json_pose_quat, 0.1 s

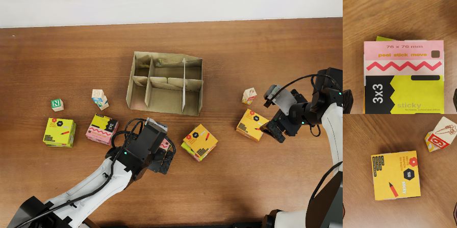R 317 -278 127, 28 34 -90, 75 -66 -2, 100. L 248 80 46, 37 -17 -91, -42 -91 -1, 99. Camera 32 33 899, 37 -2 -93, -3 -100 1
{"right": {"position": [0.317, -0.278, 0.127], "rotation": [0.102, -0.888, -0.400, -0.205], "gripper": 0.100}, "left": {"position": [0.248, 0.080, 0.046], "rotation": [0.041, 0.955, -0.211, 0.205], "gripper": 0.099}}

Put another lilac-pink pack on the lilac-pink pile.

{"right": {"position": [0.316, -0.277, 0.127]}, "left": {"position": [0.260, 0.074, 0.036], "rotation": [0.047, 0.953, -0.210, 0.214], "gripper": 0.100}}
